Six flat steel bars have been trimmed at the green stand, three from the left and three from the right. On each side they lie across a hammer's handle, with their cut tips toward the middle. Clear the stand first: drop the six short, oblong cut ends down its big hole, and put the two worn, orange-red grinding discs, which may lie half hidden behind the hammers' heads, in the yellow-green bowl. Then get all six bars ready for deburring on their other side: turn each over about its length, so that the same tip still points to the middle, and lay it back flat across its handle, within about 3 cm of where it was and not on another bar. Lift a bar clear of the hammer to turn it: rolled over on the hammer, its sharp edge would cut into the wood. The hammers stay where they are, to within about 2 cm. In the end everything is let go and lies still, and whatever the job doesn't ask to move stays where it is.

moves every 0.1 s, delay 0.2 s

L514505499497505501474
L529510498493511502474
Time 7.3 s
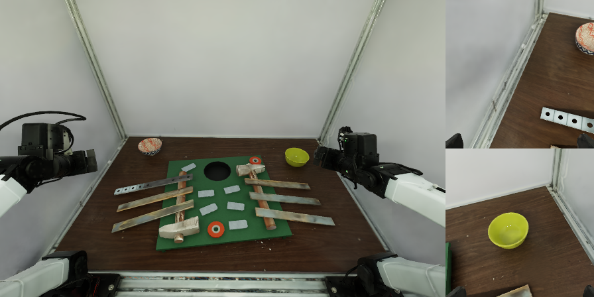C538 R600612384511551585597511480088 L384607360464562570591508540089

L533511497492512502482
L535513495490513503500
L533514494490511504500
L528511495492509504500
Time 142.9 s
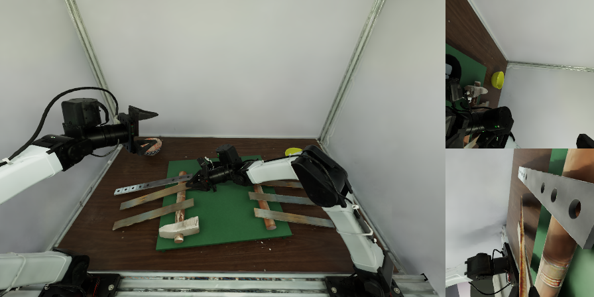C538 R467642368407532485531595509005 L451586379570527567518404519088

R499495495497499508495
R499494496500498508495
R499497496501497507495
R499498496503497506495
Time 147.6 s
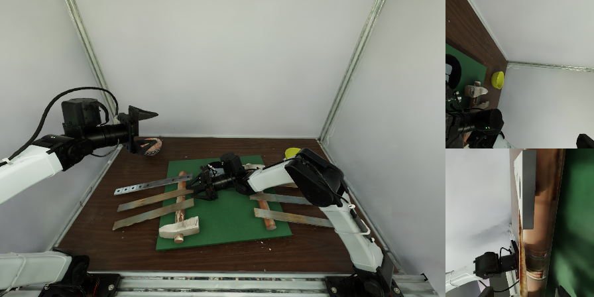C538 R470646367405526483526597502045 L451586379570527567518404520088

R503509531501501502500
R496516535500501503500
R496524534499501501500
R496526532498501501500
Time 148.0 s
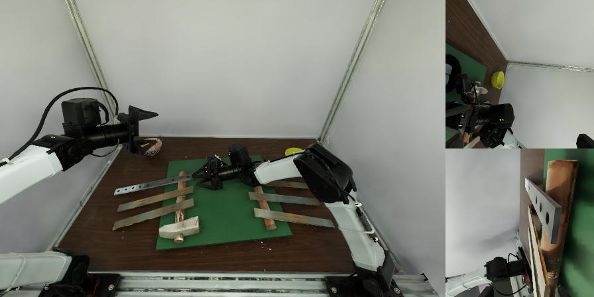C538 R473640377403522489522597503045 L451586379570527567518404520088

R499521525
R497516514
R494513505
R489512500
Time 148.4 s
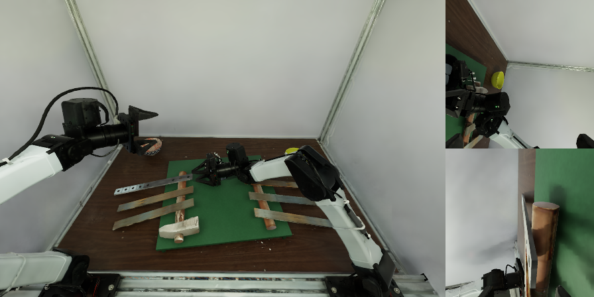C538 R472644385403522492521598503045 L451586379570527567518404520088

R488515500497498500500
R490517499497498499500
R489518497497498499500
R489516496497499498500
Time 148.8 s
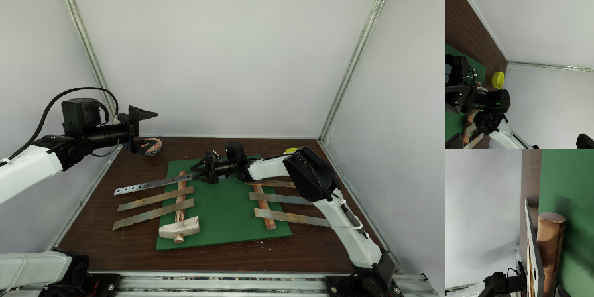C538 R470643387402520492520598503045 L451586379570527567518404520088

R488514497
R491514498
R491514499
R491516500
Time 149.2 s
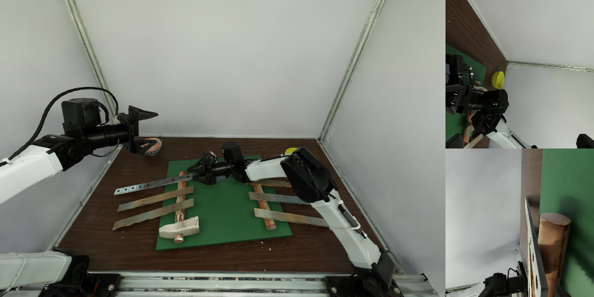C538 R467643386402520491520598503045 L451586379570527567518404520088

R493516500
R495517500
R497517499
R498517500
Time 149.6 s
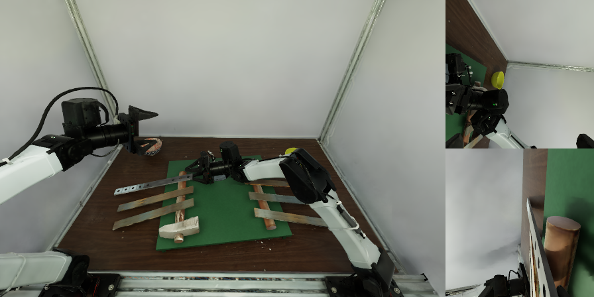C538 R465643386402520491520598503045 L451586379570527567518404520088

R498516500
R498516500
R498515499
R499510499
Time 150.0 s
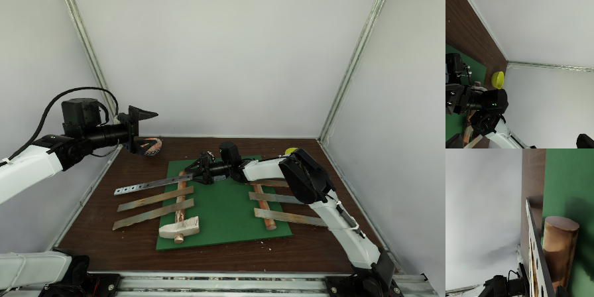C538 R465644386403521491521598502045 L451586379570527567518404520088

R499502499
R499496499
R499494500
R500496499
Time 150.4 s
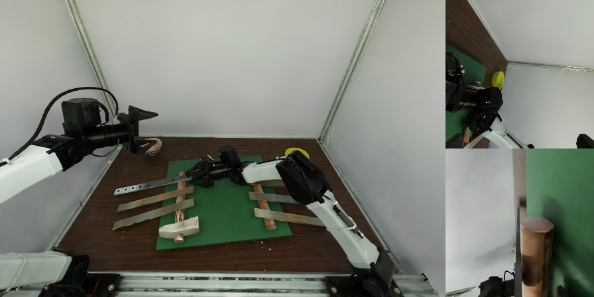C538 R465648386403522490522597500045 L451586379570527567518404520088

R500496499
R500496500
R500496499
R500497499
R500497499
R500496499
R500497499501499501460
R500497500501499501460
R500497500501499501469
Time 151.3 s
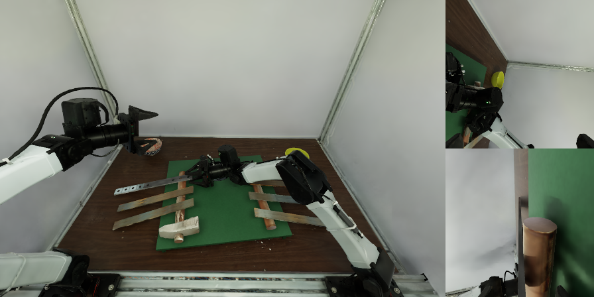C538 R465648386403522490522598500031 L451586379570527567518404520088

R500498500500500500495
R500498500500500500495
R500499500500500500495
R500483500
R501467499
R501454499
R501442499
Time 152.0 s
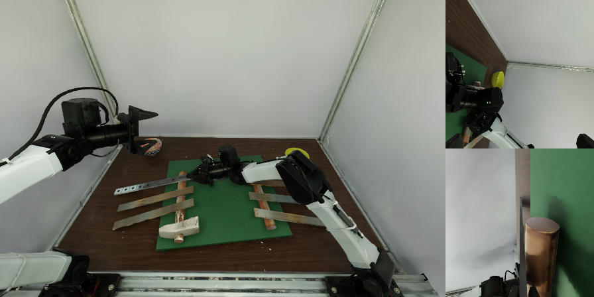C538 R465648386403522490522598501005 L451586379570527567518404520088

R500438500509498502495
R499436500519496505495
R498441501543491509495
R498445501564486512495
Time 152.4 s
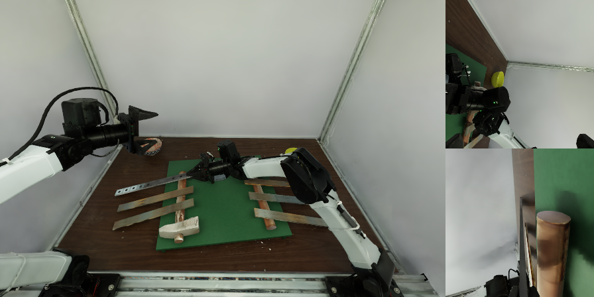C538 R465643385404527489527596498005 L451586379570527567518404520088

R498447502580482514495
R498449502588480515495
R498451503592479515495
R498453503594479515495
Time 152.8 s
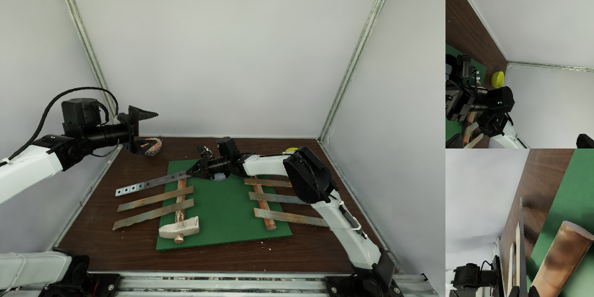C538 R465640384405529488521588542005 L451586379570527567518404520088

R498455504595480515495
R499456505595480515495
R499457506596481515495
R499457507596481515495
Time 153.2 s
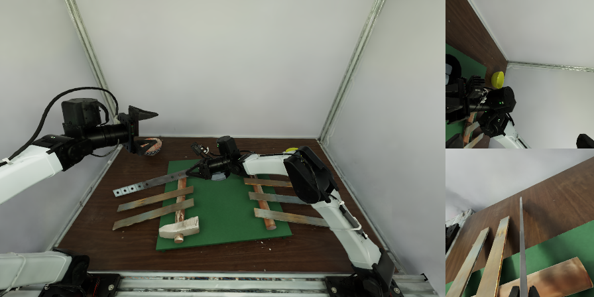C538 R464637382405530488496526597005 L451586379570527567518404520088

R499457508597481515495
R499457509597482515495
R499457509597482516495
R499457510598482516495
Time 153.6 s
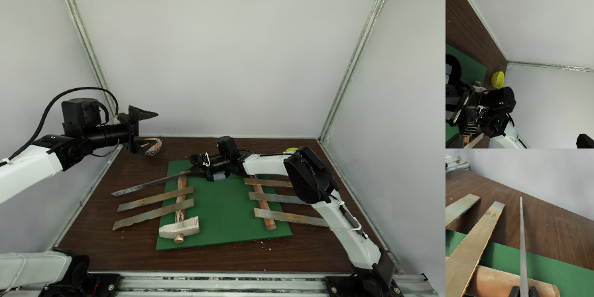C538 R465637379406531489474451583005 L451586379570527567518404520088

R499469510579487515495
R499480510560491513495
R499479508540495511495
R499488506529496510495
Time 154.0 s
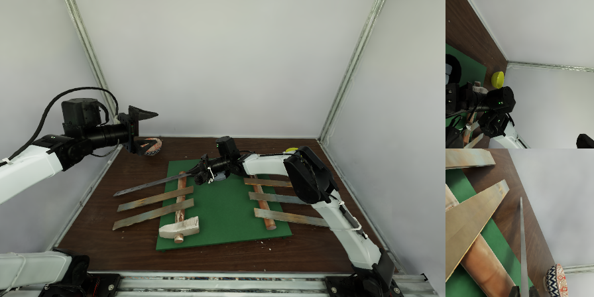C538 R465640379405531493468409528005 L451586379570527567518404520088

R499494505523496510495
R499499505520497509495
R499499505516498509495
R499502505513498508495
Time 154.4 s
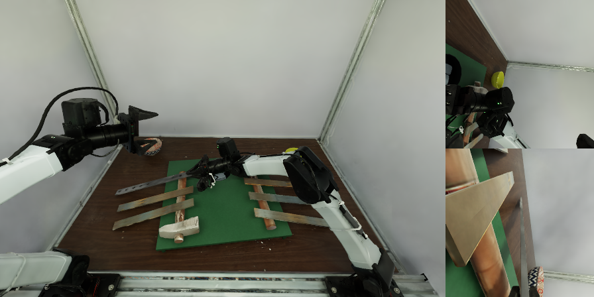C538 R465641379405530494470405510005 L451586379570527567518404520088

R499503505510499507495
R499505504508499506495
R500506504506500506495
R500507503505500505495
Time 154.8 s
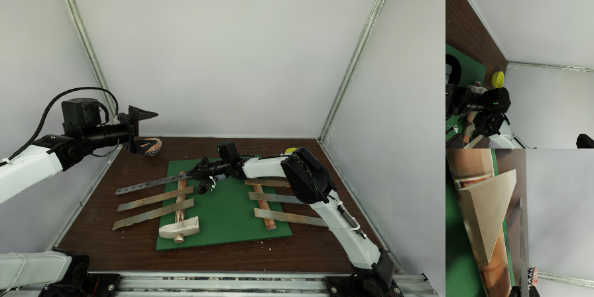C538 R465643380404528495472404503005 L451586379570527567518404520088

R501508503504500505495
R501509503504500504495
R501509503503500503495
R502508503503500503495
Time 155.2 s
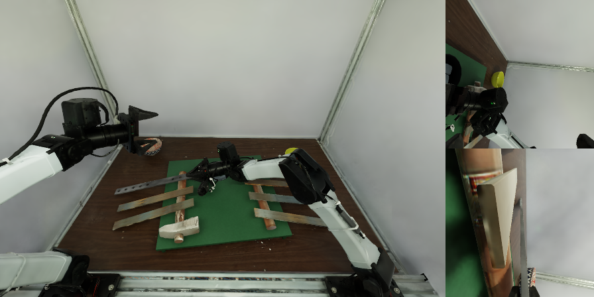C538 R465645380404526495474403501005 L451586379570527567518404520088

R502507502502500503495
R502506502502500502495
R502506502502500502495
R502505502
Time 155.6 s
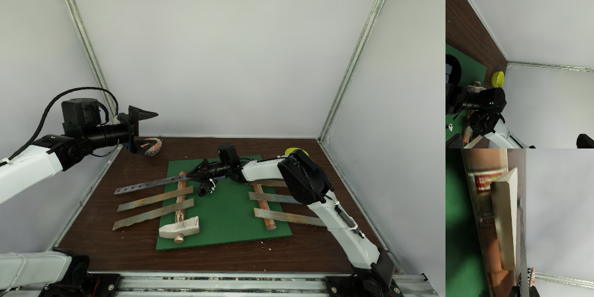C538 R465646380403525495475403500005 L451586379570527567518404520088

R502505502
R502505502
R502504502
R501502501
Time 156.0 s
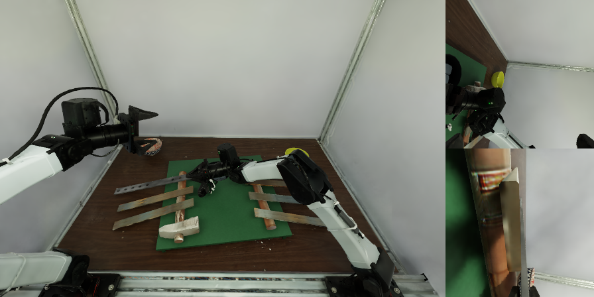C538 R465646380403524495476403499005 L451586379570527567518404520088

hold
hold
hold
R501500500500500500540
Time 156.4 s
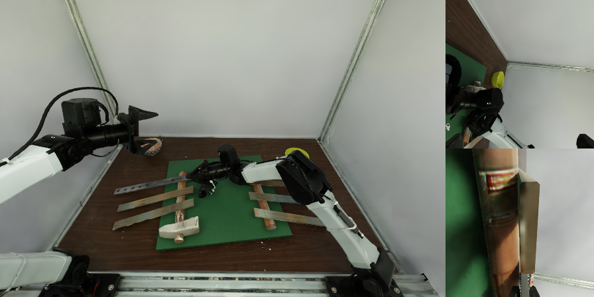C538 R465647380403524495477403498005 L451586379570527567518404520088

R501500500500500500540
R501501500500500500534
R502506500498501498500
R502507500497501497500
R502508500497501496500
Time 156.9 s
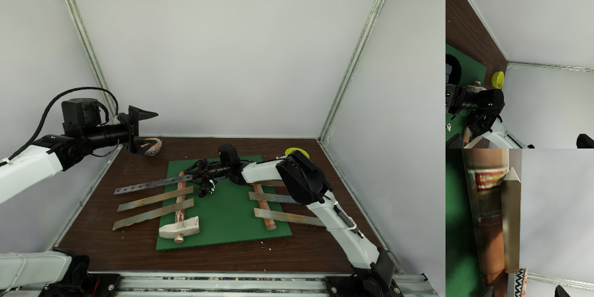C538 R464645380402521495480402495045 L451586379570527567518404520088

R502507500497501497500
R502507500497501497500
R509497501498501498500
R516488502
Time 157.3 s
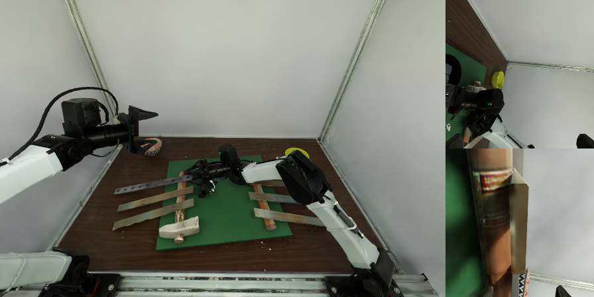C538 R464646380403522495478402497045 L451586379570527567518404520088

R524481503
R530472505
R527450505502501501500
R521430504503501502500
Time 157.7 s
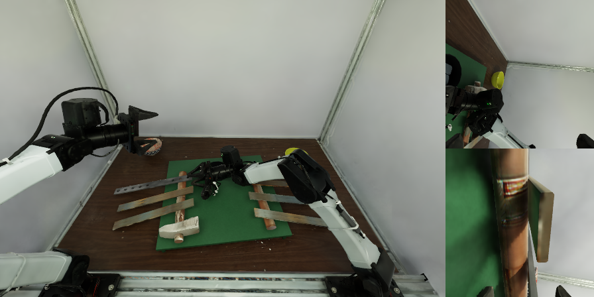C538 R470648379403526495474403501045 L451586379570527567518404520088

R522415503504503503540
R515428498504502504540
R521433498503504503528
R531445501501507502500
